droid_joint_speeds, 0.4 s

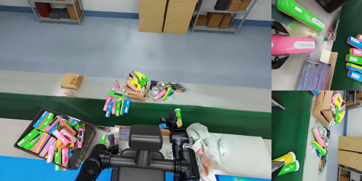R joints 12 -9 1 -123 -4 55 5, 464 -224 171, 81 12 -58, 16 -99 2, 107. L joints 46 25 -9 -135 55 38 54, 192 222 77, 46 14 -88, 28 -96 -1, 43. Camera -122 34 1388, 57 3 -82, 8 -100 2

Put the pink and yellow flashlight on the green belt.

[0.00, 0.00, 0.00, 0.00, 0.00, 0.00, 0.00, 0.00, -0.13, -0.05, 0.03, -0.12, 0.17, 0.20, 0.19, 1.00]
